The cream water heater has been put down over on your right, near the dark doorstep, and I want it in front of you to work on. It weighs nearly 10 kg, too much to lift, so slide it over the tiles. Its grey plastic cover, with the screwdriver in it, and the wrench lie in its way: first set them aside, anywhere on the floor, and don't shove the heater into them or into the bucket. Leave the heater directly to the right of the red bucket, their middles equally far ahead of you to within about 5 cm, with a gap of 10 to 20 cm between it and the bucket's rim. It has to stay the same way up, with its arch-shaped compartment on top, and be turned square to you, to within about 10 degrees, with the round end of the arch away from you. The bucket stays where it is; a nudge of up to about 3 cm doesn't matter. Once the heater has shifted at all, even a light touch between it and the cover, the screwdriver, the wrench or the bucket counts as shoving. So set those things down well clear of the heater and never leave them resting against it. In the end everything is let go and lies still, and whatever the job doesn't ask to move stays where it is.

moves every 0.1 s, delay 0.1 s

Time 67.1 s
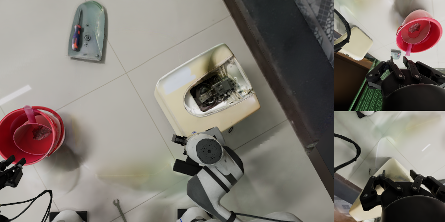C586 R541764229500600498404501529087e614687135 L393736219534577554406528520040e439685085

R493498515
R491499517503499501500
R490497519504499501500
R489496520504500501500e491494511
R487496521504500501500
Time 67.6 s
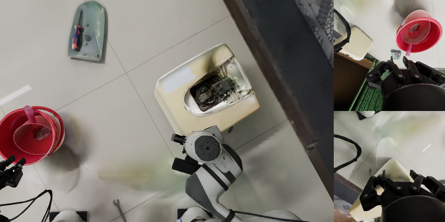C586 R540763230501600497405502530087e612687136 L393736219534577554406528520040e439685085

R489497519504501501500
R490496520504502502500e491494510
R487498520503501501500
R485498523504501501500e487492513
R484499522503501500500
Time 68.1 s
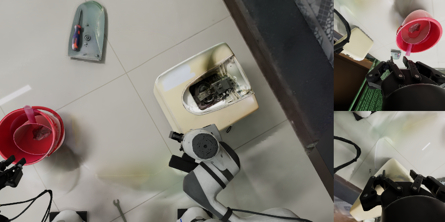C586 R538763232501600497406502534087e610685138 L393736219534577554406528520040e439685085

R487496519504501501500
R487498521504502502500e488493510
R483498522503502500500e482489514
R482497521502502499500
R487496519504501502500e490495510
